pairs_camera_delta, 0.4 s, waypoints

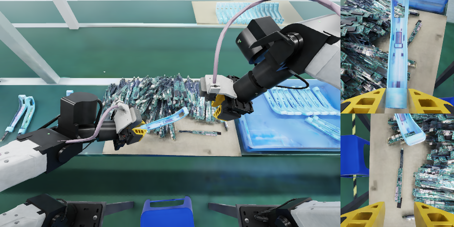R 132 -12 426, -43 44 79, 0 -87 48, 27. L -90 46 479, 80 -1 60, 34 83 -44, 20. Camera 559, -1 -49 -87

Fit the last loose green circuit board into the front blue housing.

R: position x=+26 y=+45 z=+42 rotation rx=-5.1 ry=+0.1 rz=+0.4 grip=-1 | L: position x=-51 y=+19 z=+2 rotation rx=-0.7 ry=+0.6 rz=+4.5 grip=-12
